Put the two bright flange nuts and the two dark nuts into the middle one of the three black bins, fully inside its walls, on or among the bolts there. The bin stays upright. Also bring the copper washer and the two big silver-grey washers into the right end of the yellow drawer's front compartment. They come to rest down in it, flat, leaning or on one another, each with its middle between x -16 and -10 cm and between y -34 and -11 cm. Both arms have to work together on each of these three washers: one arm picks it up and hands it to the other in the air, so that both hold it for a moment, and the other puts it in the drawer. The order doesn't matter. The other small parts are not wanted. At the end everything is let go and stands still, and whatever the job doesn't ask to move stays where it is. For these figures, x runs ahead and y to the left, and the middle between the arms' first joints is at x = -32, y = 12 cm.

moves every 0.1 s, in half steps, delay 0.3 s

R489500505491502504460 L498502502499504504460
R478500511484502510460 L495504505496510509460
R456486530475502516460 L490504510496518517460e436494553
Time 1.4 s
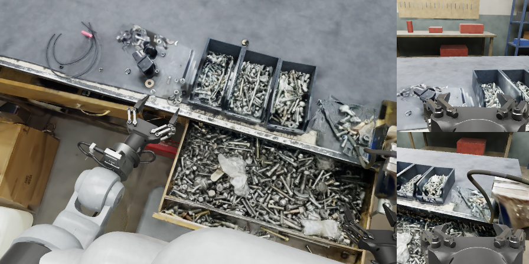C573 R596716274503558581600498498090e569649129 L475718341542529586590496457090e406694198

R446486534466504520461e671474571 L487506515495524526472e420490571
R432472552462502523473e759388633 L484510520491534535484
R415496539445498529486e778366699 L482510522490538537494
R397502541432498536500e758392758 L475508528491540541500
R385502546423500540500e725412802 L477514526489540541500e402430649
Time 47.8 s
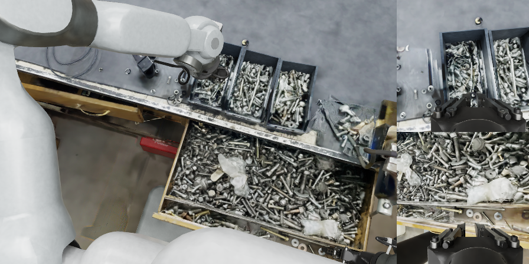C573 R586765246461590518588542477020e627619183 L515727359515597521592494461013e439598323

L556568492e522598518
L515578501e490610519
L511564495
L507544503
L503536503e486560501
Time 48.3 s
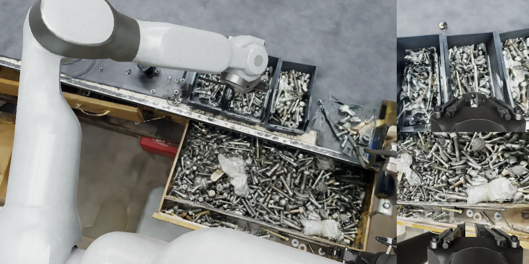C573 R586765246461590518588542477020e627619183 L534738355519596522592491461013e446617327

L500520502e482550502
L503508497
L507496503502500498514
L503498503502500500509
L502500502500498500507e492518500
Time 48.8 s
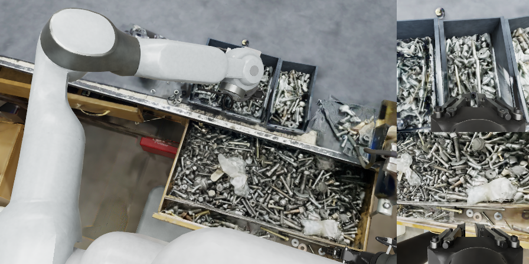C573 R586765246461590518588542477020e627619183 L535746355519596522592491462013e444630328

Le492518500
hold
hold
hold
hold
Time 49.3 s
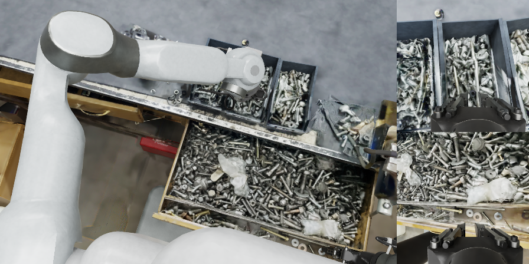C573 R586765246461590518588542477020e627619183 L535746355519596522592490462021e443632328

hold
L500476500
L500454500
L496418501e459488499
L486400501e444488496
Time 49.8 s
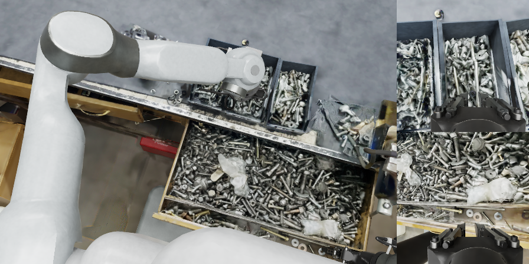C573 R586765246461590518588542477020e627619183 L535745355518596523592491463021e441631328

L449426503497528503500
L415462503496554511500
L378490515497556515500
L373500510495558515500
L351504521500560520500e543322464
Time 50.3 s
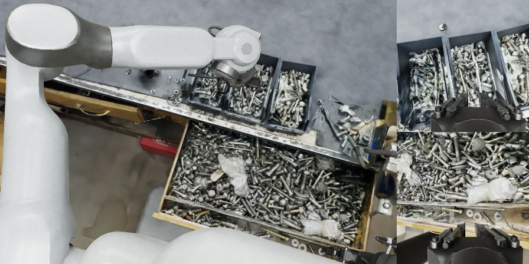C573 R586765246461590518588542477020e627619183 L524727357519597518583494445021e432621326

L335508524501564522500e521382467
L331520521497564523500e491442477
L346528516497558521500
L368538513498552517500
L374546512497552515500
